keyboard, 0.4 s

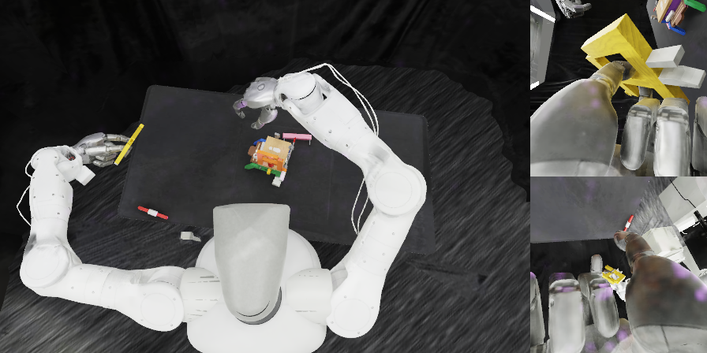R -54 882 449, -26 96 -9, 73 13 -67, 31, tips -46 -75 199, -44 -114 199, -24 -78 98, -3 -82 92, 18 -87 80. L -449 986 411, 97 23 1, -18 74 65, 14, tips -41 82 193, -42 103 194, -25 75 101, -5 78 96, 15 80 86. Camera 1288, -1 96 30, 100 1 0

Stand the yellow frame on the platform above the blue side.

R> a2 f5 s1 q1 z2 L> d19 r5 w1 e1 l2 x14
